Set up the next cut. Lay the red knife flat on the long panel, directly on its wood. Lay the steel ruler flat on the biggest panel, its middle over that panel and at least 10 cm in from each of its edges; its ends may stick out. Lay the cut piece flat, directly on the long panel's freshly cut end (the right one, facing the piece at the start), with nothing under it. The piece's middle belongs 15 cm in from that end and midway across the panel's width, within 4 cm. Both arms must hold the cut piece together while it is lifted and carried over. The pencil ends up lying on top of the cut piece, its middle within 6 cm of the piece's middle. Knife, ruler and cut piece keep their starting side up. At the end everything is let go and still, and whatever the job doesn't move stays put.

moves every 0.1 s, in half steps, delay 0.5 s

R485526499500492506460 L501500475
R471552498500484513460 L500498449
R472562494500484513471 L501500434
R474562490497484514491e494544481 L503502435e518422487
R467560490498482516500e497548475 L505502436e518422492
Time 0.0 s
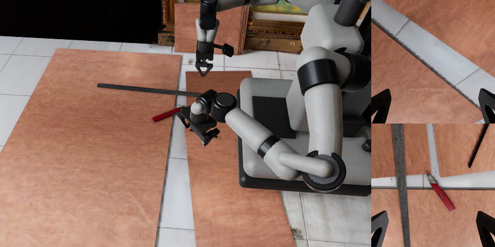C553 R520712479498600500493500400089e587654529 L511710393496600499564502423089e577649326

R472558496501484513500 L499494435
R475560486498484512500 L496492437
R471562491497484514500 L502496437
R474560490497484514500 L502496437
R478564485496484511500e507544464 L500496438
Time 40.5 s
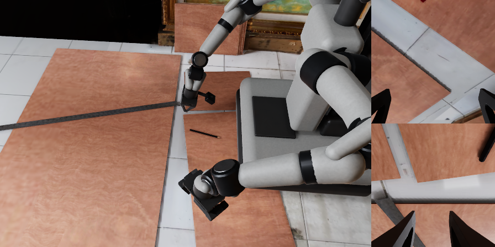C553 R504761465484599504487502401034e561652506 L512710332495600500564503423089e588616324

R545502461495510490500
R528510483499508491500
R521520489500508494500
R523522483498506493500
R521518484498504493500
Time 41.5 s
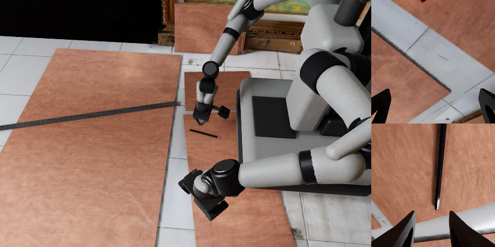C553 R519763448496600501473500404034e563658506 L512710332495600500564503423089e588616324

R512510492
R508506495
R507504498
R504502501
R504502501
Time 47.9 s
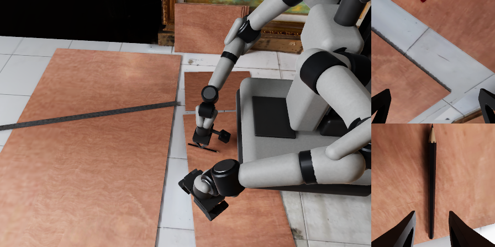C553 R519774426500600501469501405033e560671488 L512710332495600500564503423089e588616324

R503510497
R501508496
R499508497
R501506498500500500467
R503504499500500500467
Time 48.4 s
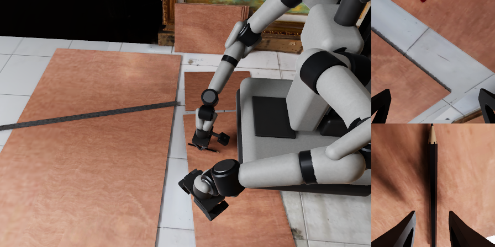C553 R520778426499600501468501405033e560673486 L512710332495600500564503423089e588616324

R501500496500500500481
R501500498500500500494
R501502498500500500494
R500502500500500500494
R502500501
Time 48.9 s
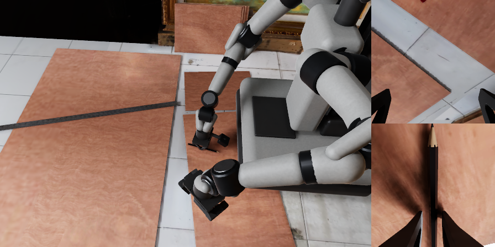C553 R520779426500600501468501405007e560674485 L512710332495600500564503423089e588616324

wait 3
R502488501
R502472501
R504456523500512500494
R507450550502526501494
R509466555503522499494
R516488566503518499494 L500510522501504498460
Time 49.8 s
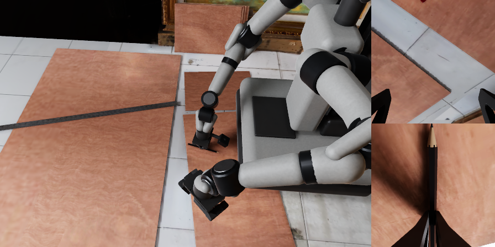C553 R520779425499600500468500405007e561673487 L512710332495600500564503423089e588616324

R520498572503518499494 L503522544501506498460
R525500582503518499494 L503530559501508498460
R513500556503512499494 L503524542503506499480
R513500552500514500494 L503524537501506498500
R517498558500518500494 L503526544501506498500
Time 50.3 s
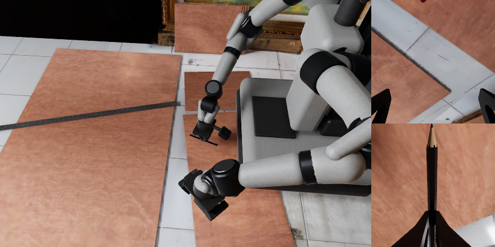C553 R521769432499600499455499411007e563669497 L512710333496600499563502423075e587616324

R522500577501520498494 L506532562503510497500
R519504558503514499494 L503522542503506499500
R516500553502514501494e527490531 L502522539501504498500
R519496552498516499494 L502526546499506497500
R523500575498520499494 L504532563503510497500
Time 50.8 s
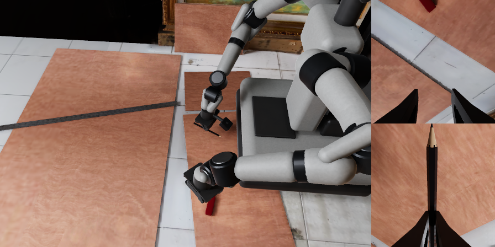C553 R525769445499600500445499417007e568666506 L513715342497600499559501420033e586620323

R511502562502516501494 L501522543503506499500
R512500554502514501494 L499520538503504499500
R515496551498518499494 L499522547501506498500
R519498574500522500494 L500528562503510499500
R510500559502516501494 L503520544503506499500
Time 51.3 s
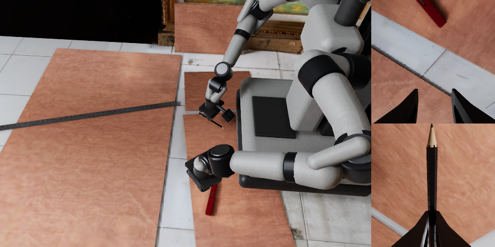C553 R530770462500600500433500426007e574662515 L514722355500600500554500416033e584629322

R513498552500514500494 L504520540503504499500
R513496552497518501494 L502524546501506498500
R519496575500522500494 L504530563503510497500
R513500556503514499494 L508524548503506497500
R512498554502514501494 L507522543503506499500
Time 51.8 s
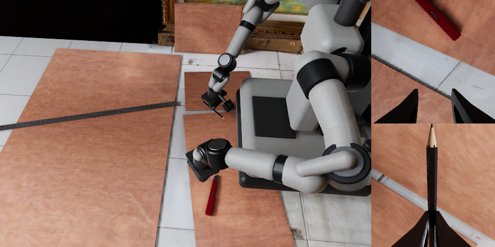C553 R534770475500600501424501435007e580658521 L515727364501600501549501413033e582638323

R513498556499518502494 L504526546501506498500
R519498580502522501494 L508532565503508497500
R515498557503514499494 L507522543503504497500
R512500554501514498494 L505520538501504496500
R513500561500518500494 L503526544499506497500
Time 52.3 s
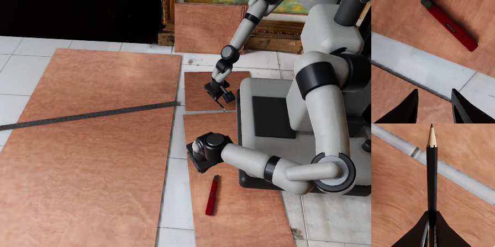C553 R537770488500600500416500446007e585653526 L515732374502600501544500410033e580650325

R519500580502520501494 L504530563503510497500
R518500560503514499494 L505518544503506497500
R513520545500512500494e515512506 L503520542501506498500
R509538540497512501494e510528502 L502526550501508498500
R521546542501514498494 L506528562503508497500
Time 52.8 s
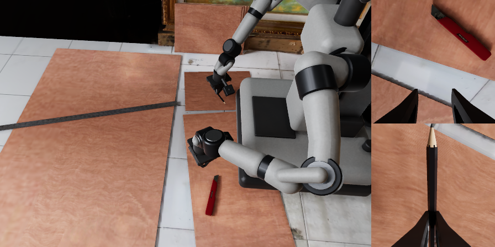C553 R540769500500600500410500457007e589650528 L516738384504600501540499409033e579658328

R519530522501508496494 L504514540503506499500e482510519
R500512496 L502512529501504498500e482502514
R486504491 L495510526500504500500
R491504495 L493512529
R496504499 L503512531502504501500
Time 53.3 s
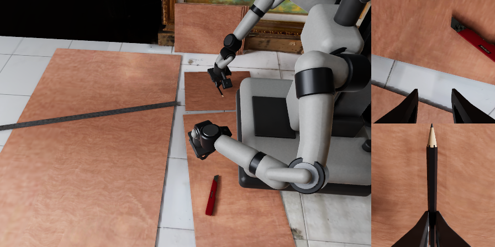C553 R545775517501600502404501470007e592651530 L517745397507600503534500406033e575668335

R496504499 L502510522501504498500
R494504498 L502508518e486496510
R494504498 L504508519e486494510
R494502498 L497502520502502501500
R494502498 L492502516
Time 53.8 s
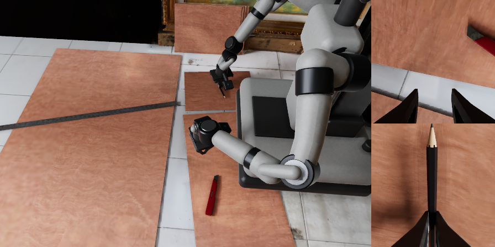C553 R545777516501600501404501472007e592653529 L517747404507600503531501405033e572671339

R494504500 L496502511
R494506498 L500502506
R496506499497500501524 L500502504
R496502499497500501524 L500502504e494492500
R494500500499500502519 L500502504e494492500
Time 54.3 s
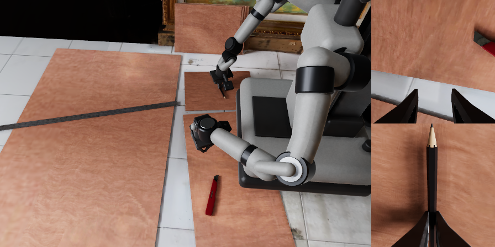C553 R545778516501600501404501472007e592654529 L518749406509600502529500404033e571671341

R494498498 L497498503
R496498499 L496498500
R496498499
hold
hold
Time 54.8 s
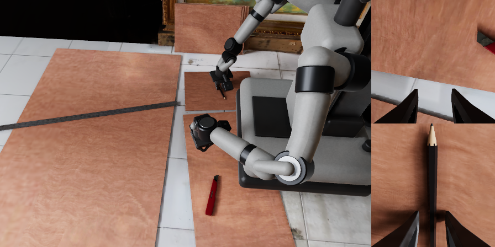C553 R545779516501600500404501472029e592655529 L519750407509600503529500404033e570671342

hold
hold
hold
hold
R500470500
R500440500
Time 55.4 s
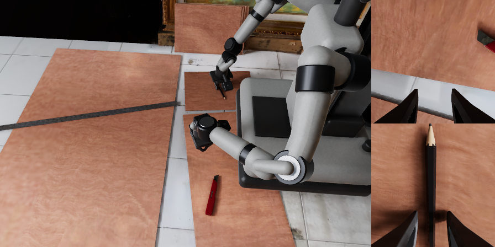C553 R545779516501600500404501472029e592654529 L518750407509600503529500404033e570671342

R498404506
R503388516
R505426515
R503474514
R513504505
R515506501
R513506500
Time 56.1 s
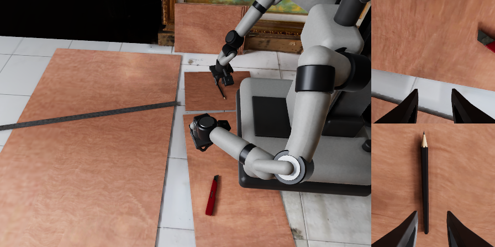C553 R544766514499600499404499471029e594646531 L518750407509600503529500404033e569671342

R513506500
R510504502
R505502504
hold
hold
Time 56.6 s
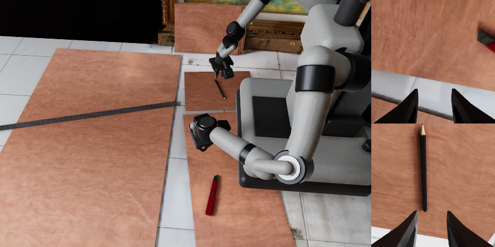C553 R543759516498600500404498471029e596639532 L518750407509600503529500404033e569671342

hold
hold
R503500499e500500500
R505502498499504497500e498500499
R510506497495510496500e496500499
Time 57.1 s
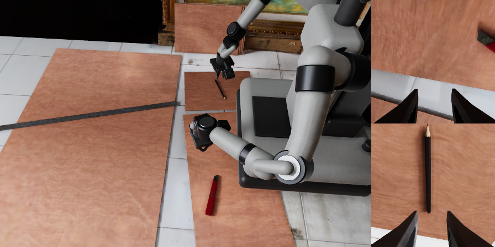C553 R544759516499600500404499471029e596639532 L518750407509600503529500404033e569671342

R513508500496514494500e496500499
R510508495493518495500e494502498
R512508490491522495500e493502497
R515510493490524492500e491502496
R514510497490528492500e491502496
R514510497490532492500e489500496
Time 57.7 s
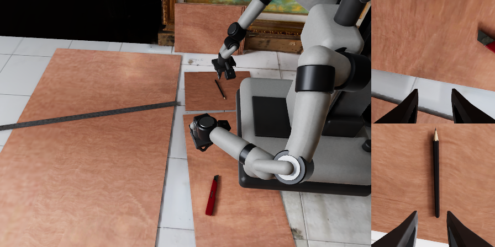C553 R547761516503600498403503476029e596639532 L518750407509600503529500404033e569671342

R517510496491534490500e488500493
R515510499493536491500e488500493
R508508501495538492500e488500493
R509506505495540492500e486500492
R507506509495542492500e486498492
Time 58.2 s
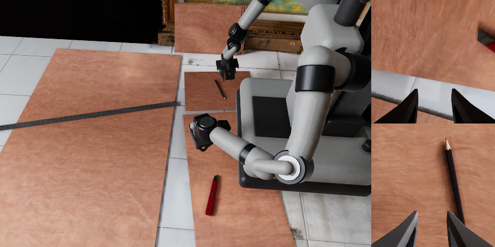C553 R555764515512598487401512502029e594639531 L518750407509600503529500404033e569671342

R503504514497544490500e486498492
R498502516501544492500e484498492
R495502519502544494500e484496492
R493502525502544494500e484496492
R488498532504544495500e484496492
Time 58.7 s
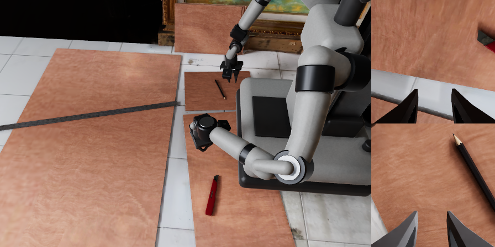C553 R561767515516596477408523532029e592639530 L518750407509600503529500404033e569671342

R485496535508544497500e484494492
R481496538507542498500e485494490
R479494539509540499500e485494490
R476492542511538500500e486494491
R473488539508536501500e486494491
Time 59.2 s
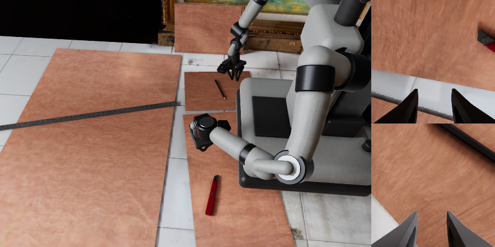C553 R564768522513594469435531569029e588639528 L518750407509600503529500404033e569671342

R474488541507534503500e486494491
R475488544509530504500e488494491
R470486540509526504500e488494493
R469486536509524504500e488494493
R473486532509522504500e489494494
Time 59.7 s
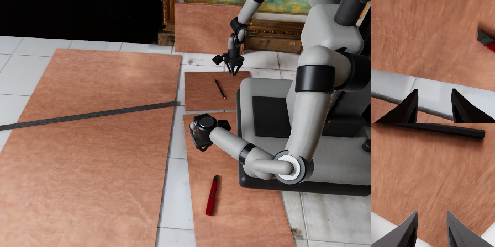C553 R562767531505596472463528589029e585638526 L518750407509600503529500404033e569671342

R479488528507518503500e493496495
R481490523506514502500e493496495
R485492518504510501500e495496496
R488494508e497498497
R490496503e498498499
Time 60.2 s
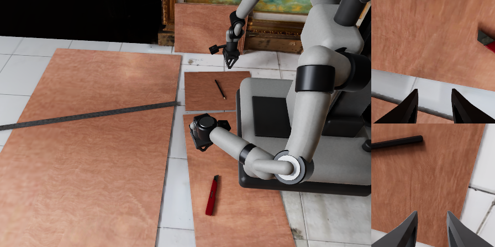C553 R557764542497598479490520597029e583636524 L518750407509600503529500404033e569671342

R492498499
R494498500
R494498500
R494498500
R494498500
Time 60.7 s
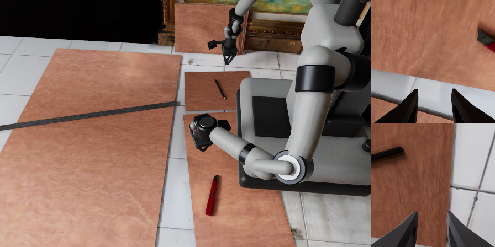C553 R555762545495598482498518598029e582636524 L518750407509600503529500404033e569671342

R494500498
R496500499
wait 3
R498504499501500503506 L506508530502504501500
R497508501501500503506 L512514558504508501500
R498512499 L517516575506510500500
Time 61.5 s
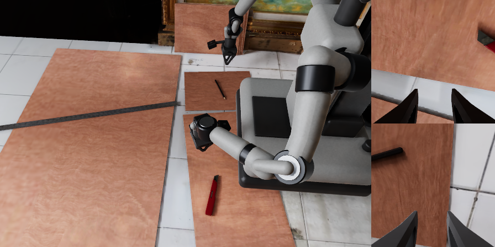C553 R554762545495598482498518598029e581636523 L518750407509600503529500404033e569672343

R503516499 L516516570504508500500
R501514498 L516518566502508501500
R500512500 L517516568504508501500
R501514498 L516518570504508501500e485518539
R503514499 L515518568504508501500e484514543
R503514499 L511514568506508502500
R500514500 L504510570506506502500
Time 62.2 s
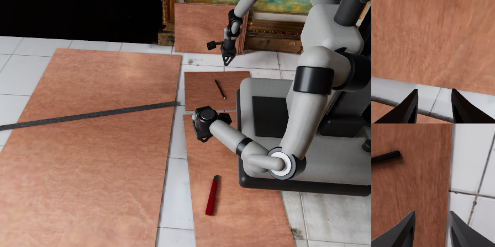C553 R554764546494598483498517599034e581637523 L520753421508600506523504403033e567677349

R499514497 L511514573504508501500
R500514496 L518516571504508500500
R501514496 L519514574506508500500
R503514499 L516516572506510500500
R501514498 L520514572506510500500
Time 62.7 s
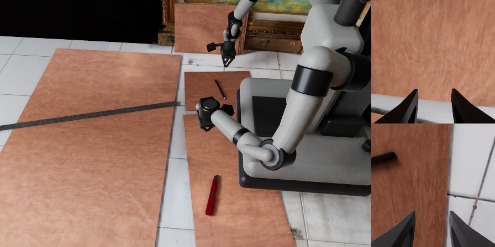C553 R553767546494598484498516599034e580640523 L524757438507599508516507402033e565682360

R501514498 L519514574506510500500
R499514497 L517514573506510502500
R501512496 L518514571504510501500
R501514496 L519514574506510500500
R501514498 L517516573506508500500
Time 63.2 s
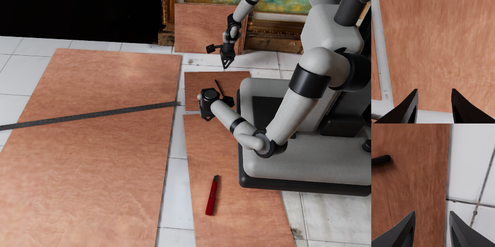C553 R553770546494598484498516599034e579643522 L527761457507599512510511401033e563687374

R503512499 L516516564504508500500
R503510497 L515510544504506500500
R503508497 L510514530
R501508498 L507526520502504501500
R501508498 L510530514
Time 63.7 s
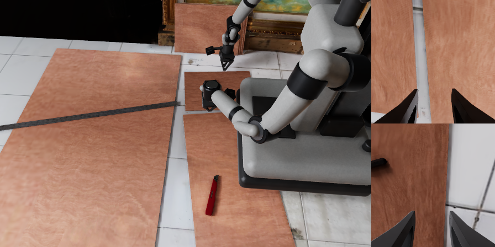C553 R552773546493598484498516599034e578646521 L530766474506599515503515401033e562689388

R501506498 L508520514
R503506497 L505512515
R503504499 L504510512
R503504499 L502512507501502498500
R501504498 L502512505
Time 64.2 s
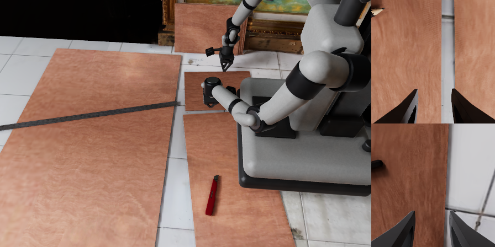C553 R552774546494598484498516599034e578648520 L532771481506598516500517401033e562688396

R501504498 L502512507
R503504499 L503510510
L502504505
hold
hold
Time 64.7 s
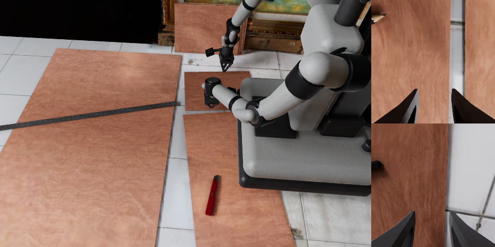C553 R552775546494598483498517599034e578648520 L533775484506598516498516401033e562688401

hold
R502504501 L507504494
R504506501 L512506490
R504510500 L512512492
R501514498 L510520491
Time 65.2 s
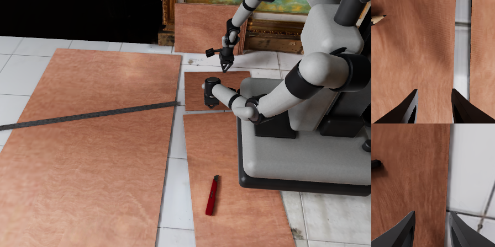C553 R553775546494598483498517599034e578649520 L533776485506598517498517401033e562687403

R501510498 L505516493
R501510496 L503510499
R501510498 L500508504
R500508500 L500508504
R501508498 L500508500
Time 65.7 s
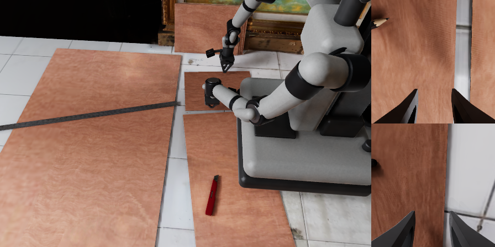C553 R553777546493598483498517599034e578650519 L534777484507598517498517402033e562688403

R500508500 L499504502
R500508500 L499504502
R501506498 L500504500
R501504498 L500504500
R501504498
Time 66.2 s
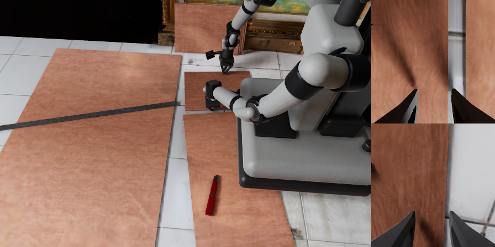C553 R553779546494598483498517599034e577653518 L534780483507598517498517401033e562688404

R501504498
R500504496
R499504497
R501504498
R501504496
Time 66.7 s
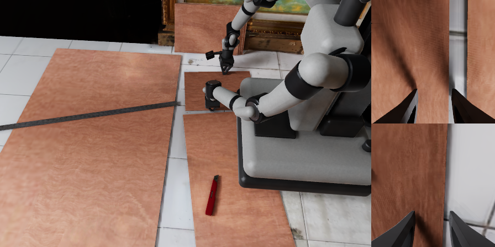C553 R553780546494598482498517598034e577654518 L534780484507598517498517401034e562687405

R499504497
R501504498
R501504498
R501504498
R501504496
R501504498
R498502489 L501502498
R497502480 L501500498
R496502477
R495502473
R497502475 L502500501
R499502480 L503500503
R500502483 L504498506
R502504484 L503496508
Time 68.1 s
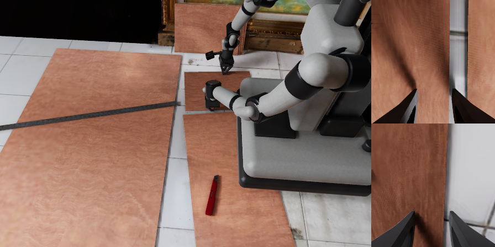C553 R553780545494599484497515599034e577653518 L534780484507598517498517401034e562687405

R502502484 L505496510
R502502484 L503492514
R502502484 L503490516
R501500485 L503492514
R501492485499500502500 L503488514506500502500
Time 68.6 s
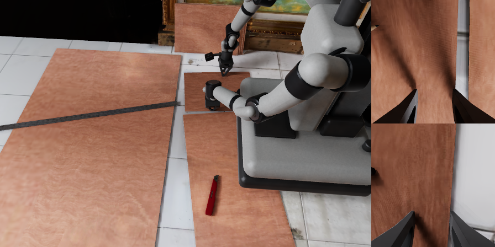C553 R552780543493599484497515599035e577653518 L534780484507598517498517401034e562687405

R500486487 L503482514507500505500
R495486490498500506500 L503480514507500505500
R493488491500500506500 L503482516
R485492494499498504500 L500484517
R478496496497496501500 L496486518504498501500
